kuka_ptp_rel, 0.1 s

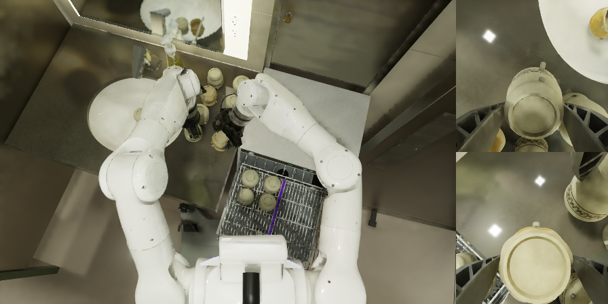R joints 8 -82 -16 -54 43 14 76, 470 91 89, -18 39 -90, 91 41 0, 64. L joints 138 80 -104 -70 94 -31 60, 508 194 97, 0 -1 -100, 91 41 -1, 54. Camera 80 46 1135, 31 2 -95, 3 -100 -1

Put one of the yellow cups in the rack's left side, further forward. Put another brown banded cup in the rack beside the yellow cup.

R: PTP_REL {A1 1.09, A2 3.10, A3 -1.06, A4 -5.72, A5 1.58, A6 0.40, A7 -1.61}
R: GRIP(53.4)
L: PTP_REL {A1 -3.18, A2 -0.11, A3 -1.05, A4 -4.99, A5 -1.79, A6 -1.80, A7 -2.50}
L: GRIP(44.9)
